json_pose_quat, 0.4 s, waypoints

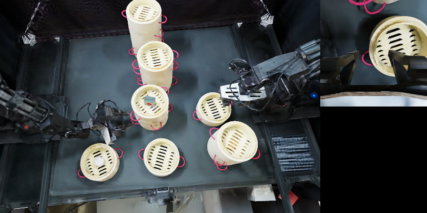R -32 -288 83, 0 4 -100, 8 100 4, 50. L -46 112 51, 24 -83 -50, 96 29 -2, 38. Camera -290 -3 778, 37 -2 -93, -8 -100 -2
{"right": {"position": [-0.032, -0.288, 0.083], "rotation": [0.003, -0.039, -0.999, -0.022], "gripper": 0.050}, "left": {"position": [-0.046, 0.112, 0.051], "rotation": [0.398, 0.510, 0.698, -0.305], "gripper": 0.038}}

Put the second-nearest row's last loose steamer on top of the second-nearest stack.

{"right": {"position": [-0.029, -0.288, 0.082], "rotation": [0.000, -0.044, -0.999, -0.014]}, "left": {"position": [-0.044, 0.113, 0.045], "rotation": [0.400, 0.519, 0.695, -0.296]}}
